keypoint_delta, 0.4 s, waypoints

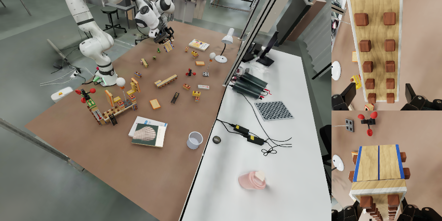R 51 594 1220, 51 79 34, -83 56 -4, 64. L 82 650 1368, 59 79 -19, -80 60 -3, 85. Camera 860, 5 80 60, 100 -6 0

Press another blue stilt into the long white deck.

R500500500466523498534477502 L507508501495502497503498502
